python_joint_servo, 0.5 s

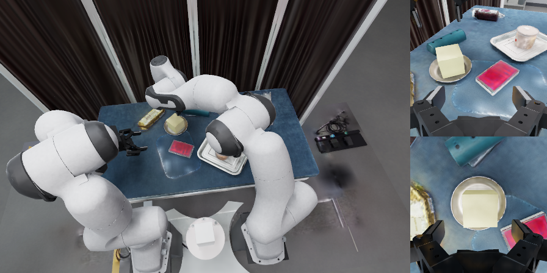R joints 28 34 5 -91 -5 124 38, 591 116 161, 0 -2 -100, -74 -67 1, 85. L joints 5 8 23 -147 -73 112 107, 427 268 151, 32 -80 -50, -93 -38 0, 85. Camera -118 -2 1110, 49 -3 -87, -10 -100 -2
right.servo_j([0.490, 0.596, 0.088, -1.580, -0.083, 2.168, 0.662])
right.gripper.move(0.085)
left.servo_j([0.092, 0.138, 0.400, -2.561, -1.266, 1.953, 1.871])
left.gripper.move(0.085)

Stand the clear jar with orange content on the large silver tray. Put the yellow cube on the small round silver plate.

right.servo_j([0.476, 0.592, 0.103, -1.591, -0.069, 2.172, 0.652])
